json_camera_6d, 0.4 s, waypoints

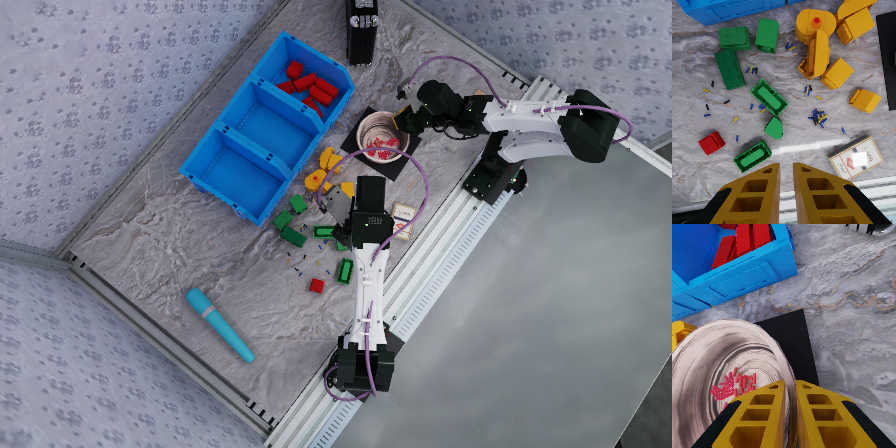R 163 -279 1306, -65 -12 75, 63 -64 44, 6. L 28 5 1125, -22 -2 98, 70 -70 14, 8. Camera 1290, 1 -20 -98
{"right": {"position": [0.163, -0.279, 1.306], "rotation": [-0.428, -0.758, -0.491, 0.627, -0.641, 0.442], "gripper": 0.006}, "left": {"position": [0.028, 0.005, 1.125], "rotation": [-0.678, -0.716, -0.165, 0.702, -0.698, 0.142], "gripper": 0.008}}

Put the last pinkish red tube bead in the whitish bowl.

{"right": {"position": [0.162, -0.279, 1.305], "rotation": [-0.428, -0.759, -0.491, 0.628, -0.640, 0.443], "gripper": 0.005}, "left": {"position": [0.027, 0.006, 1.126], "rotation": [-0.678, -0.717, -0.165, 0.702, -0.697, 0.147], "gripper": 0.008}}
